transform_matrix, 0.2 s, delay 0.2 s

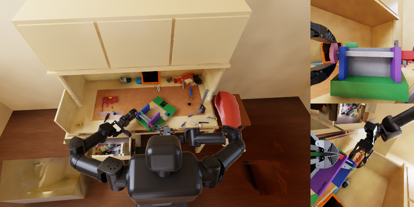R 394 33 88, 52 83 -17, 78 -39 50, 0. L 536 174 90, 69 -73 1, 0 -1 -100, 47. Camera -165 36 1249, 55 -2 -83, -5 -100 -1
right matrix: -0.348 0.778 0.524 0.394 0.393 -0.386 0.834 0.033 0.851 0.496 -0.172 0.088; gripper: 0.000
left matrix: -0.727 -0.002 0.687 0.536 -0.687 -0.009 -0.727 0.174 0.007 -1.000 0.005 0.090; gripper: 0.047

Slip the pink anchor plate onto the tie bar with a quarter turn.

right matrix: -0.348 0.778 0.523 0.394 0.393 -0.386 0.835 0.033 0.851 0.496 -0.171 0.088
left matrix: -0.727 -0.004 0.686 0.529 -0.686 -0.008 -0.727 0.168 0.009 -1.000 0.003 0.089; gripper: 0.003
